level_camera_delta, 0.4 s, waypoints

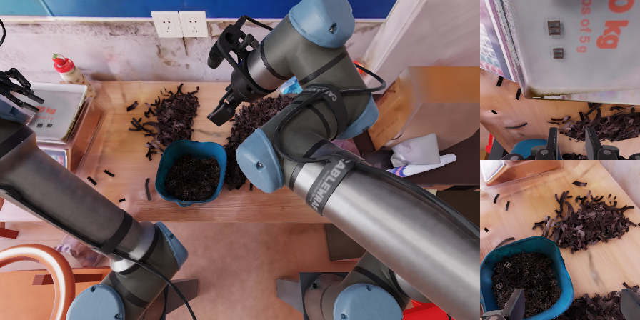R -47 435 358, -52 82 24, 42 0 91, 87. L -612 551 454, 58 81 -6, 12 -1 99, 29. Camera 757, 0 90 44, 100 0 0

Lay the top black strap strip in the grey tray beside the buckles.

R500500500500500500501 L649488545507510527499
